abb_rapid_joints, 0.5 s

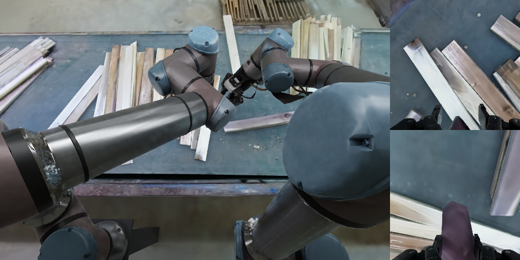R joints 84 -72 109 -116 -62 -110, 526 -102 101, -11 49 -87, -98 -21 0, 45. L joints 42 -75 104 -118 -90 -3, 468 -17 134, 0 0 -100, 70 72 -1, 54. Camera 71 -3 767, 43 1 -90, 1 -100 -1
T_ROB_R: MoveAbsJ [83.8,-71.9,108.8,-116.4,-62.4,-110.5], vmax, fine, tool0;
T_ROB_R: g_MoveTo 45.3;
T_ROB_L: MoveAbsJ [41.9,-75.0,103.8,-118.3,-90.0,-3.0], vmax, fine, tool0;
T_ROB_L: g_MoveTo 54.4;

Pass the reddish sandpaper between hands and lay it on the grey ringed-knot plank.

T_ROB_R: g_MoveTo 5.2;
T_ROB_L: MoveAbsJ [41.9,-76.0,104.4,-117.7,-90.0,-3.1], vmax, fine, tool0;
T_ROB_L: g_MoveTo 54.3;
